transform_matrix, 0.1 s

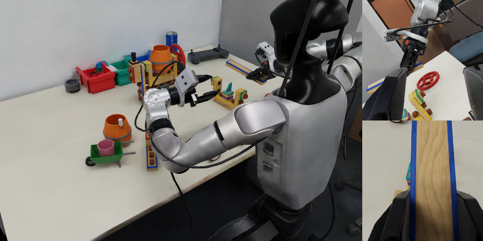R 317 -202 150, 80 20 -56, 22 -98 -3, 31. L 238 56 225, -25 -96 9, -83 17 -53, 45. Camera -325 574 625, 67 -49 -57, -59 -81 0
right matrix: 0.554 0.217 0.804 0.317 0.094 -0.976 0.199 -0.202 0.827 -0.035 -0.561 0.150; gripper: 0.031
left matrix: -0.497 -0.830 -0.253 0.238 0.208 0.170 -0.963 0.056 0.843 -0.531 0.088 0.225; gripper: 0.045

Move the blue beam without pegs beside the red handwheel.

right matrix: 0.661 0.039 0.749 0.327 0.008 -0.999 0.044 -0.231 0.750 -0.023 -0.661 0.084; gripper: 0.000
left matrix: -0.497 -0.831 -0.251 0.238 0.207 0.168 -0.964 0.056 0.843 -0.531 0.088 0.225
